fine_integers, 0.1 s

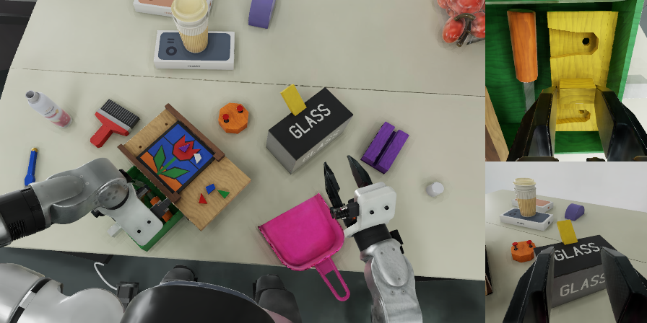R 288 -140 181, 89 46 -5, 46 -89 4, 33. L 185 201 49, -3 -2 -100, -82 58 2, 26. Camera 70 -22 728, 34 6 -94, 16 -99 0
28808,-13952,18088,-20138,-5248,-19337,3319,18457,20116,4941,14299,-27594,9,2566

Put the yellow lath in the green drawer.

28804,-13952,18080,-20125,-5251,-19330,3414,18437,20306,4149,14458,-27630,-130,8
